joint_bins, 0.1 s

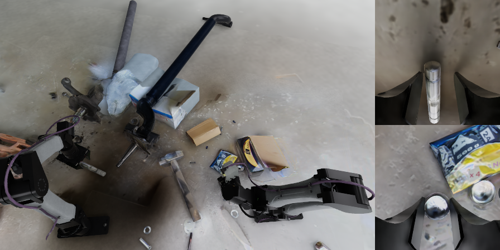R joints 77 69 11 10 41 36, 144 -196 19, 76 34 -56, 42 -91 1, 36. L joints 10 98 55 -39 -12 -52, 283 457 18, 10 22 -97, 89 -46 -2, 46. Camera -125 -30 945, 53 -2 -85, -7 -100 -1

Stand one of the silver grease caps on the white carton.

128 128 128 128 128 128 67 128 125 132 120 128 128 135
